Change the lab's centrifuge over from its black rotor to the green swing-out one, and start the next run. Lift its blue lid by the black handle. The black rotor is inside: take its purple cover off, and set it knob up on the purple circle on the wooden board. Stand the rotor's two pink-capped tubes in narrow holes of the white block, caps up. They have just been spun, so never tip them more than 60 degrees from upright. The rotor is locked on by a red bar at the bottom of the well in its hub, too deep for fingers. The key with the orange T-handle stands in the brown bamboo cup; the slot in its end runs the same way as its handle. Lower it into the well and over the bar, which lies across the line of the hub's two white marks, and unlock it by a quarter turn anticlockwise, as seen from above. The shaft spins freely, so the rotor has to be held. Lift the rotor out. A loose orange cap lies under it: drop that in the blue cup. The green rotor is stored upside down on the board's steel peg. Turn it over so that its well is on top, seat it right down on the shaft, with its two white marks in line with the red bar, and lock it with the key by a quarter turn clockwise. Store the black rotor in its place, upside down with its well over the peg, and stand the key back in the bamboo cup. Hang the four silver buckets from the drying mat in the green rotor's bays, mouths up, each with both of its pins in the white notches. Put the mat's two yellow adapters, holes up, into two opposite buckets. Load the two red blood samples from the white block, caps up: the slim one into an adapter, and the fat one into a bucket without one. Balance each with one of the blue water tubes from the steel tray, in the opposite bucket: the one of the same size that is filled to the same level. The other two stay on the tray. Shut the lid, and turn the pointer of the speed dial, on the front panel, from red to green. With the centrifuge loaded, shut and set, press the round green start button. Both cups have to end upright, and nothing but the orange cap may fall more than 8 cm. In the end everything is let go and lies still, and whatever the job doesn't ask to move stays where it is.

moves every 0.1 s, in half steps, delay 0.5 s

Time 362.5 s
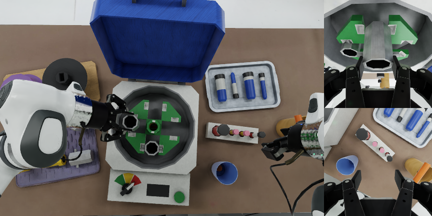C580 R580648251500600500582500557067e623576139 L477668264560580494509500600048e406579158

L500496492
L500496494
L500496494
L500498494
L498498493
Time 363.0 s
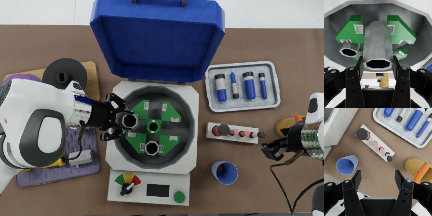C580 R580648251500600500582500557067e623576139 L476668264560580494509500600048e406579158

L498498493
L497498495
L497498495
L499498496
L499500496
L499500496
hold
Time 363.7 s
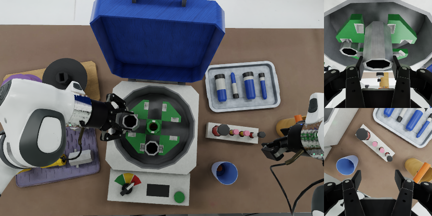C580 R580648251500600500582500557067e623576139 L476668264561579494509501600048e406579158

hold
hold
hold
hold
hold
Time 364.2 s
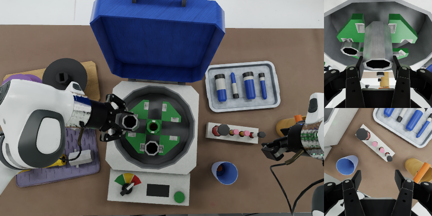C580 R580648251500600500582500557067e623576139 L476667263561579494509501600048e406579157

L501500498501496498490
L500500494501492498490
L498500493501492498490
L497500497502494501490
hold
L498500506
L498502506
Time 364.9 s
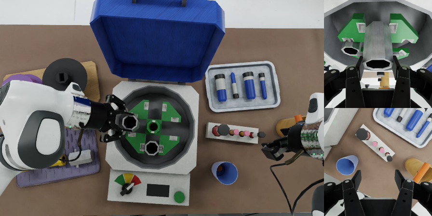C580 R580648251500600500582500557067e623576139 L477667263562579494508501600048e406578156

L498502508
L500502506
hold
hold
hold
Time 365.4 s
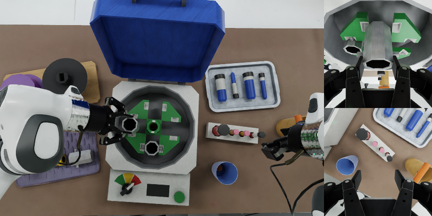C580 R580648251500600500582500557067e623576139 L476667262562578495507501600048e406578155

hold
hold
L500506500
L500512500
L502514501
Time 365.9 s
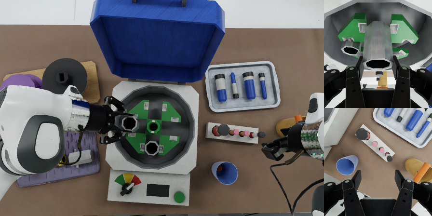C580 R580648251500600500582500557067e623576139 L476667262562579496505500600048e406578155

L502518501
L502520501
L503520503
L503522503
L505524505
L505522505
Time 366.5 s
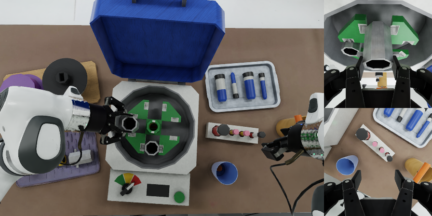C580 R580648251500600500582500557067e623576139 L476669262561579497505501600048e406578155

L505526505
L507528506
L506526508
L508528508502506499490
L508530508503506497490
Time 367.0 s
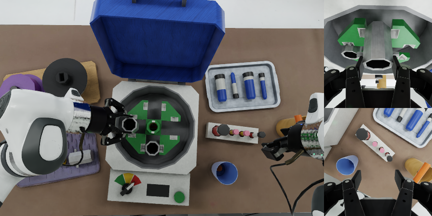C580 R580648251500600500582500557067e623576139 L476671262561579497503501600048e406578155

L510530511501506496490
L510532511501506498490
L510534511501506498490
L510532511502506499490
L510532511502506499490
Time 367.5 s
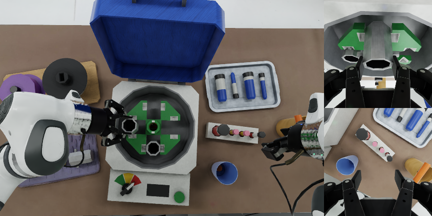C580 R580648251500600500582500557067e623576139 L475673261561579498503501600048e406578155

L510532511503506497490
L510530511503506497490
L510532511503506497490
L510532511501508498490
L512530511501508498490
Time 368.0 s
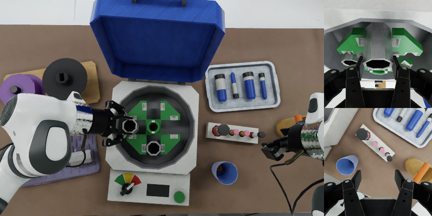C580 R580648251500600500582500557067e623576139 L475677261561579498502501600048e407578156

L511530513502506499490
L511532513502506499490
L511530513502506499490
L512526511503506497490
L512520511501506496490
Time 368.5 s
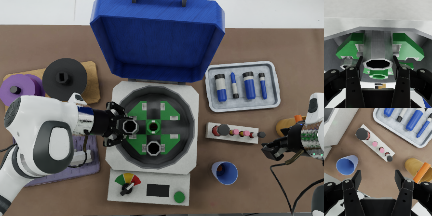C580 R580648251500600500582500557067e623576139 L475679261561579497502502600048e407579157

L510518511503508497490
L510516511502508499490
L510514511502506499490
L510512511
L507508512
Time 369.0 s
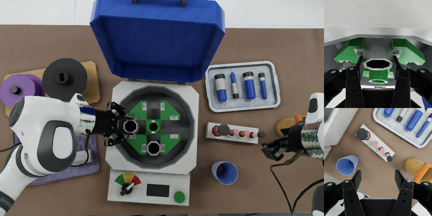C580 R580648251500600500582500557067e623576139 L475682261561579498502501600048e407579159

L506502510
L502498509
L501498504
hold
L499498498
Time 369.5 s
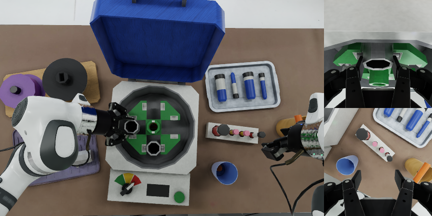C580 R580648251500600500582500557067e623576139 L476684262561579497505500600048e407580160

L497498497
L497498497
L497498497
L499498498
L499498496
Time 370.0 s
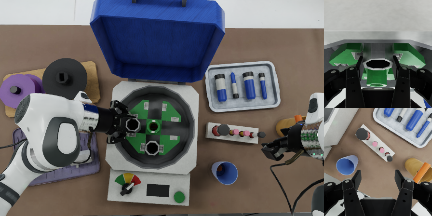C580 R580648251500600500582500557067e623576139 L477684263561579497505500600048e407580162

L499498496
L499498496
L499498496
L499498496
L499498496
L499498496
L499498496
L499498496
L499498496498500499518
L499498498498500499518
L499498498500500500518
L499498498500500500513
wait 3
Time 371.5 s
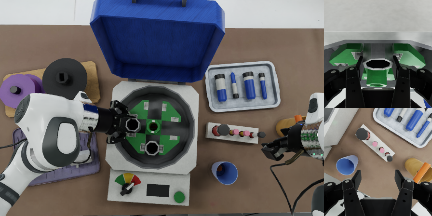C580 R580648251500600500582500557067e623576139 L476684263561579497505501600053e407580162

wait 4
L496494499
L492484500
L485466500504504499500
L480450499506508500500
L471442499516518500500
L466442497523526500500
L460454494531534500500
